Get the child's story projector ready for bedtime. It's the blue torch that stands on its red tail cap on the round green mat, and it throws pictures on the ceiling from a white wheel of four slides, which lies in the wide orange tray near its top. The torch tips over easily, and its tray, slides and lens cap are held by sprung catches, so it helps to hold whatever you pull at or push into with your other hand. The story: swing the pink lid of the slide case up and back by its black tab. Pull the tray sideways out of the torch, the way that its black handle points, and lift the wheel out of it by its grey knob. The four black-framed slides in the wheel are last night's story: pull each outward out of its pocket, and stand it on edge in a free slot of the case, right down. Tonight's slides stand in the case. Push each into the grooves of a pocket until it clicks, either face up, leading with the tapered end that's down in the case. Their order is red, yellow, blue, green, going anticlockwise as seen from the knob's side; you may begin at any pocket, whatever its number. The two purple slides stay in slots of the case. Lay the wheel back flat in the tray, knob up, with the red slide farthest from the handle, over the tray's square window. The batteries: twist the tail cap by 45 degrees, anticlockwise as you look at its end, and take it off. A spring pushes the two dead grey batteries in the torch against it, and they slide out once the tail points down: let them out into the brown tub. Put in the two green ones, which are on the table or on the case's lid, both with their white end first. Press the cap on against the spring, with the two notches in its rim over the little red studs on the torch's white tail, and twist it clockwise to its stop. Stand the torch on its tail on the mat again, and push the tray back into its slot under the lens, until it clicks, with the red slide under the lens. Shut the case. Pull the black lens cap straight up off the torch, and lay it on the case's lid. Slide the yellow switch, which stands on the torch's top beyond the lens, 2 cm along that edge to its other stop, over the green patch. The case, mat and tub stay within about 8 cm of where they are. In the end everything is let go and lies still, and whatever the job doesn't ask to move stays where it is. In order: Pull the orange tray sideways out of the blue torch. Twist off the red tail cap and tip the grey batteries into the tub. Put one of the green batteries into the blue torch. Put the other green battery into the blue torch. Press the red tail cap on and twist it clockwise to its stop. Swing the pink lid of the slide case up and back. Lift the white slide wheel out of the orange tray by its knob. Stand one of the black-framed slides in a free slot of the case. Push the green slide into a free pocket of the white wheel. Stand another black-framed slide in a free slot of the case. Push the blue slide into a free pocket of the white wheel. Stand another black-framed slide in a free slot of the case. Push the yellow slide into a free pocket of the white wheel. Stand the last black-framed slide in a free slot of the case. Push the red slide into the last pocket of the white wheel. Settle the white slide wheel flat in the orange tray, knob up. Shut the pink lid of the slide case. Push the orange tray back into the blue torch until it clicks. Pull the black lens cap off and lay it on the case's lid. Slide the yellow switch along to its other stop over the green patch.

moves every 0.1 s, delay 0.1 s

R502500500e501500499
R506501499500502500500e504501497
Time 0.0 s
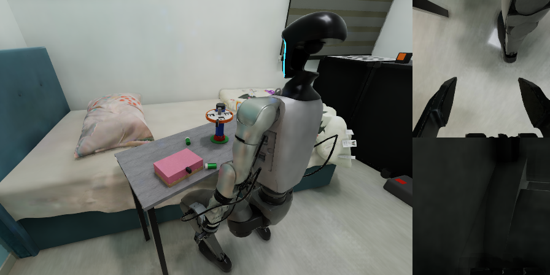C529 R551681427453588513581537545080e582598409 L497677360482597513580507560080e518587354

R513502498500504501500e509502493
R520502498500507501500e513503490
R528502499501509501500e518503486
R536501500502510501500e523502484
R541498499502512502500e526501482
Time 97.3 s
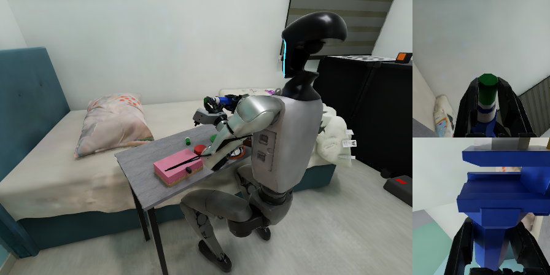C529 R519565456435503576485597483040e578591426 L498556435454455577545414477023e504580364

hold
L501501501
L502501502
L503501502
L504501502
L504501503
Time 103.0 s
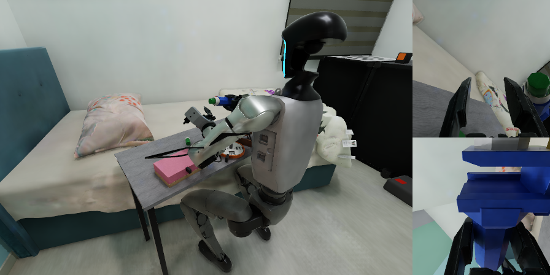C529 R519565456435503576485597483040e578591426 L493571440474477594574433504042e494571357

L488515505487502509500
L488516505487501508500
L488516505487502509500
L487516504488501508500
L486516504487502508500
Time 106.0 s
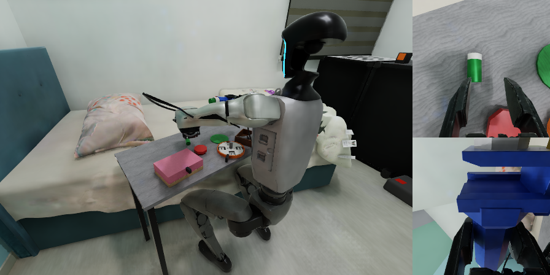C529 R519565456435503576485597483040e578591426 L480606441493576565598493518042e486550370

L491497500496497501500
L492496501496497501500
L493496501497497500500
L493497500497497500500
L494498500498497500500
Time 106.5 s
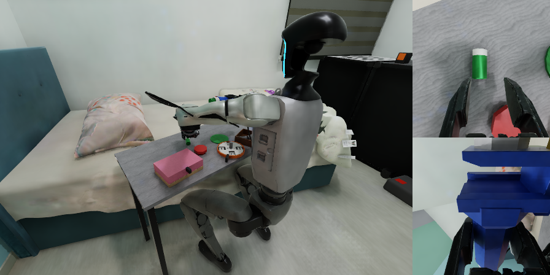C529 R519565456435503576485597483040e578591426 L479607440491580559598497518042e486549372

L495497500498497500500
L494497500498497500500
L494496500498497499500
L495496501498497499500
L495496501498497499500e501503502
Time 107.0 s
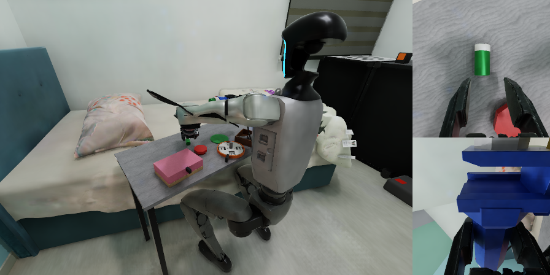C529 R519565456435503576485597483040e578591426 L479608439490583554598500518042e487549374

L496497501498497499500e501503502
L493495502499497500500
L492495501499497501500
L494495501498497501500
L495495502
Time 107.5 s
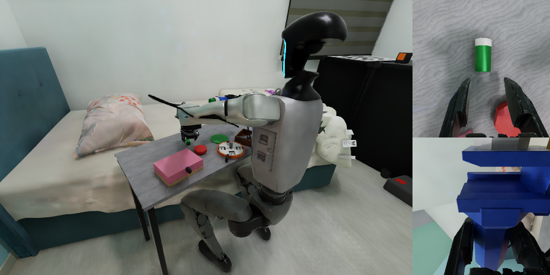C529 R519565456435503576485597483040e578591426 L479609438490586549598501519042e487549375

L495495502
L495495502
L495495503
L495494503
L496495502
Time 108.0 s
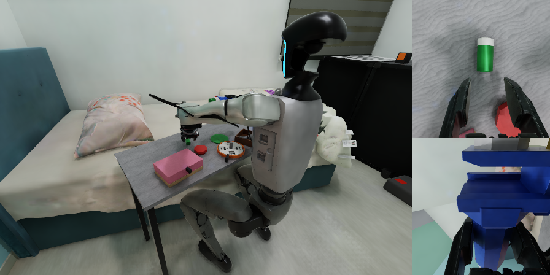C529 R519565456435503576485597483040e578591426 L478609438489587548598502519042e487549376

L498495502
L498495503
L497495502
L496495502
L497495503
L497495502
L497495502
L498495503
L497495502
L497495502
L498495503
L497495502
L497495502
L497495502
L496496502
L497495502
L497495502
L497495503
L497495502
L496498505
L496500507
L494501508501499499500
L492500507
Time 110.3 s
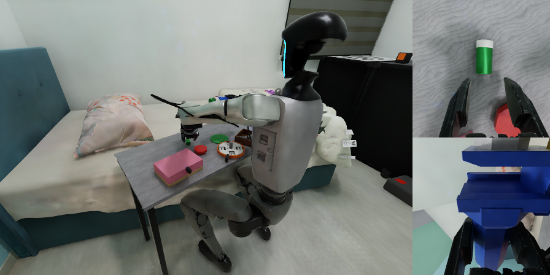C529 R519565456435503576485597483040e578591426 L478610439490587548598501520042e488550377

L493500507
L493500506502498499500
L494499505
L494499505
L495499504
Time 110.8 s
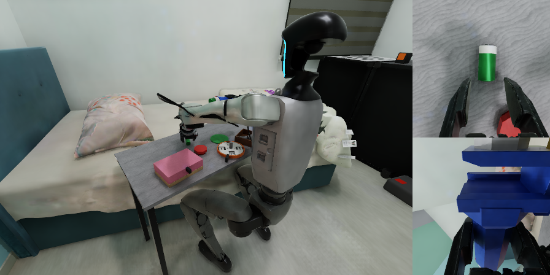C529 R519565456435503576485597483040e578591426 L477612440491587548598500520042e489551379

L496500505
L496499505
L496499504
L495498504
L496498504
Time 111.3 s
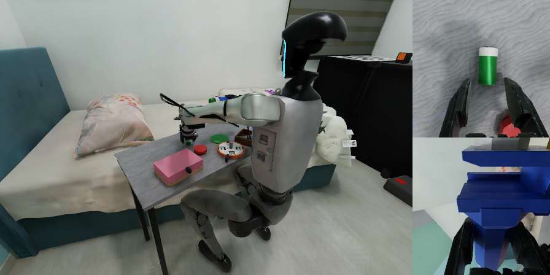C529 R519565456435503576485597483040e578591426 L477613441491587548598500520042e490552380

L496499504
L496498504
L496498504
L496498504
L496498504
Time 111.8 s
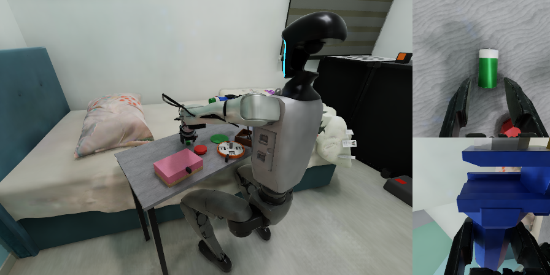C529 R519565456435503576485597483040e578591426 L477614442491587548598500520042e491552381

L495499504
L495499504
L495498504
L496497503
L496496503
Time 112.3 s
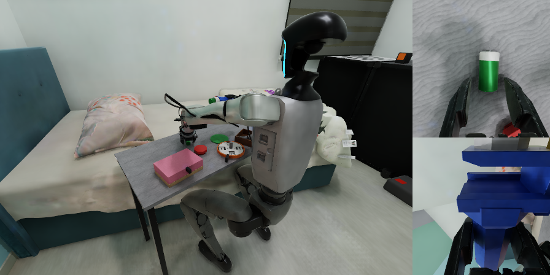C529 R519565456435503576485597483040e578591426 L477615442491587548598499520042e491553382

L497496503
L496496502
L496496502
L496496502
L496496502
L496496502
L496496502
L496496502
L496496502
L497497502
L498498501
L498499501
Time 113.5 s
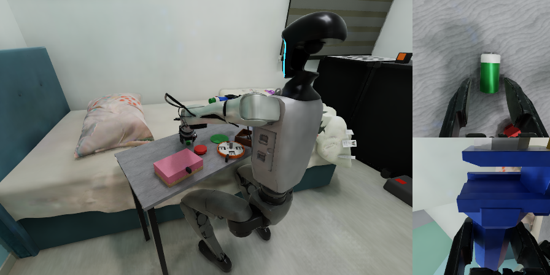C529 R519565456435503576485597483040e578591426 L476615443490587549598500520042e491553383

L499499500
hold
L501500500
L501501499500500501500
L501501499
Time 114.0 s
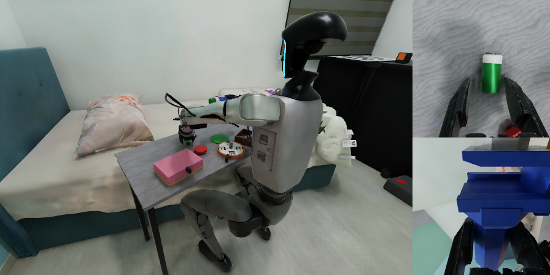C529 R519565456435503576485597483040e578591426 L475615443489586549598501521042e491553382

L502502499500501500500
L501503498
L502504497499501500500
L501504497
L501504497
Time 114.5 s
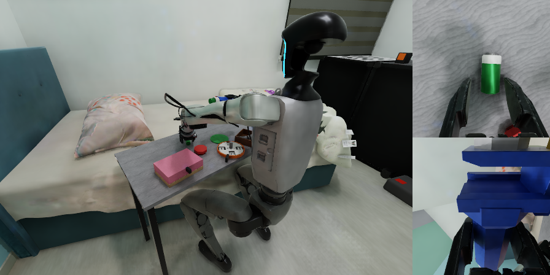C529 R519565456435503576485597483040e578591426 L476615443489586549598501520042e491553382

L501503498
L501503498
L501502498
L501502498
L501502498
L501502498
L500502498
L500502498
L500502498
L500502498
L500502498
L500502498
L500502499
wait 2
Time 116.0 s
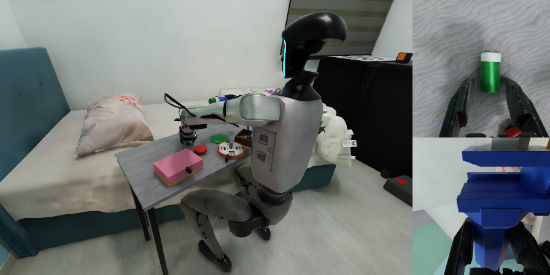C529 R519565456435503576485597483040e578591426 L476615443489587549598501520042e491553382

hold
L501500500500500500460
L501500500500500500460
L501500500500500500473
L500500500500500500478
L500500500500500499478
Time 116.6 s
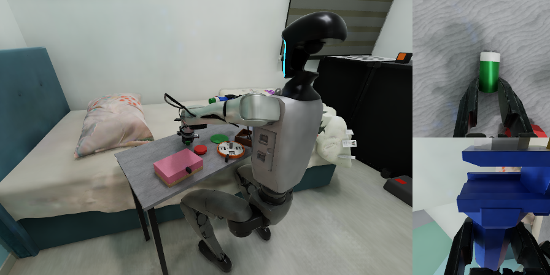C529 R519565456435503576485597483040e578591426 L476615443489587549598501520023e491553382

L500500500500500499478
hold
hold
hold
hold
L501494500
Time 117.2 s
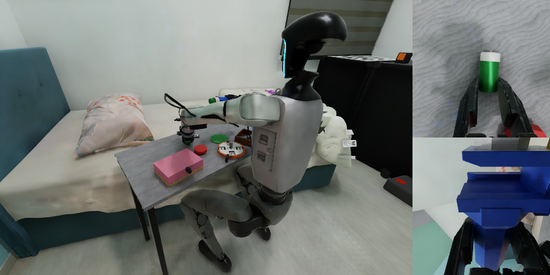C529 R519565456435503576485597483040e578591426 L477615443490587549598501519023e491553382

L500488500
L501483500
L502479503
L501480504
L502480503502501500490
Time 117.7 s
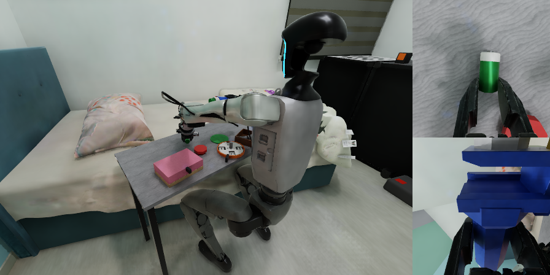C529 R519565456435503576485597483040e578591426 L476611442489587547598502519023e490550381

L502480503502502500490
L503478503503503500490
L504478503503504500490
L503483503503503499490
L504483503503506500490
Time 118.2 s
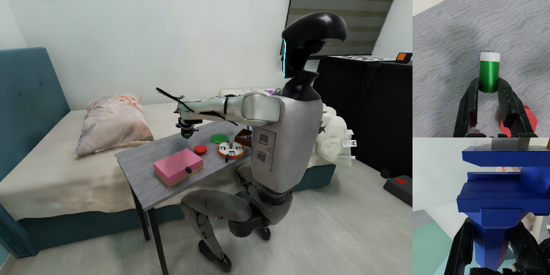C529 R519565456435503576485597483040e578591426 L476604441490587548599503515023e488546379

L505481503504509500490
L505478501504511502490
L504482500503510502490
L505483501503511503490
L505482501504511503490
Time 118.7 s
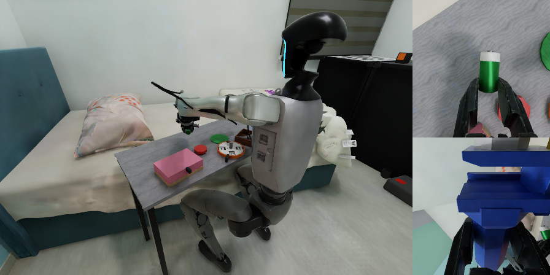C529 R519565456435503576485597483040e578591426 L479598441497586552600503502023e487542376

L505480500504512504490
L505481500504510503490
L506481501504511504490
L506481500504511505490
L506479500504512505490
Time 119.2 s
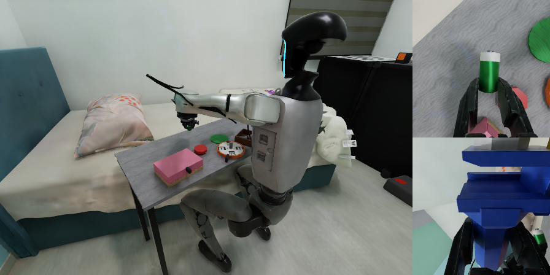C529 R519565456435503576485597483040e578591426 L481592439501584555599508486023e486538373

L505482500503510504490
L505482500503510505490
L505481499503511506490
L505479498503511506490
L505482499503510505490
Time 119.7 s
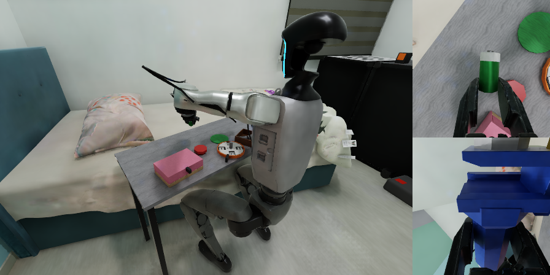C529 R519565456435503576485597483040e578591426 L483586438505583556595514471023e486534370

L505483499503510506490
L505482499503510507490
L505480498504511508490
L505484499503509506490
L505484499503509506490
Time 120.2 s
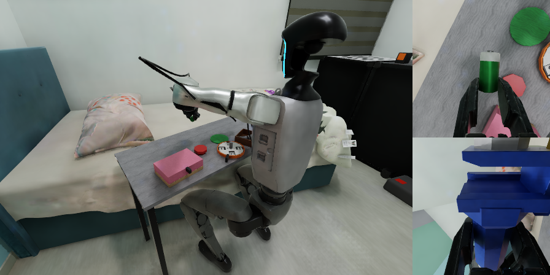C529 R519565456435503576485597483040e578591426 L485580436506582556588523457023e486530367

L505482499503510508490
L505480497503511509490
L505485498502508507490
L505485498502508507490
L504484497503509508490
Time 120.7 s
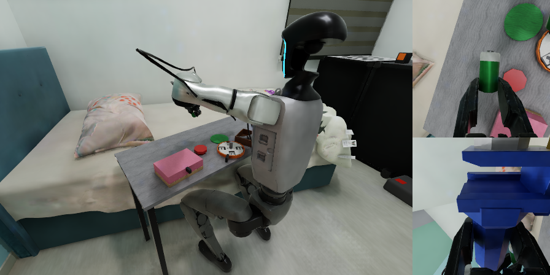C529 R519565456435503576485597483040e578591426 L488574435506582557579531447023e486527365

L504481496503510510490
L504486498503508507490
L505486499502507508490
L504485498502508509490
L505481496503509511490
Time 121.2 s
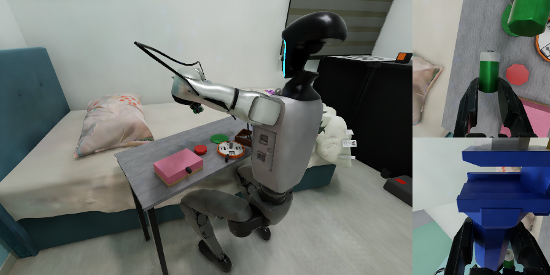C529 R519565456435503576485597483040e578591426 L490569433503582558567541438023e487524362

L502487497502506508490
L504487497502507508490
L504485497502508510490
L505482496503509512490
L503488498503506508490
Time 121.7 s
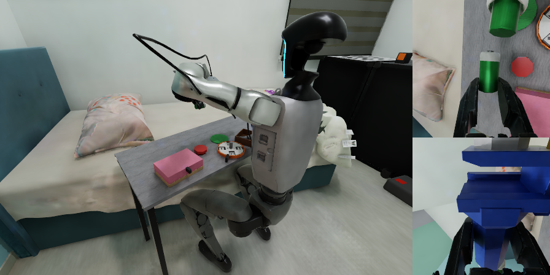C529 R519565456435503576485597483040e578591426 L491563431498581559553551432023e488522359

L503488498502506508490
L504486497502507510490
L504482496503508513490
L503488497502505509490
L501493500502502504490
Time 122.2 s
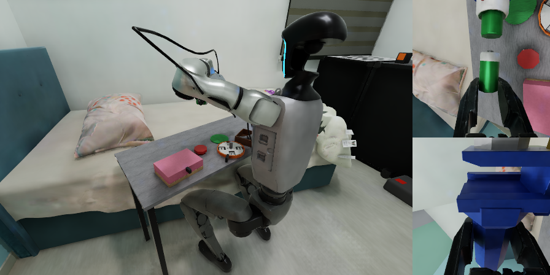C529 R519565456435503576485597483040e578591426 L493558429493579561539558428023e489520357

L499497501
L499497502
L499497502
L499497502
L499497502
L499497502
L500497502
L499498501
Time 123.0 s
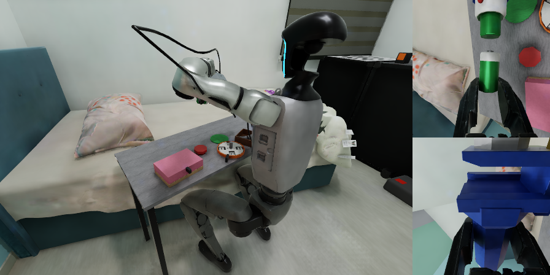C529 R519565456435503576485597483040e578591426 L493558429493579561538559429023e489519357

hold
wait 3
L507501506e500499507
L520504516e500499522
L526507517e500498527
L518505510e501499517
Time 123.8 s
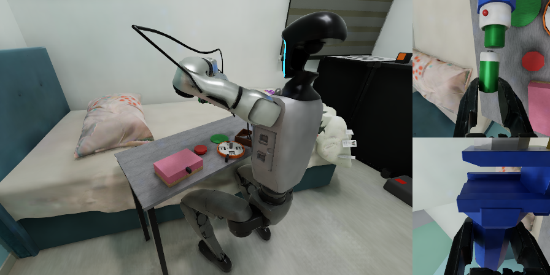C529 R519565456435503576485597483040e578591426 L498559434494578562537560429023e489519360

L506501502
hold
L503500500
L503500500
L503499500
L503500500
L503500500
L503500500
L503500500
L503500500
L502500500
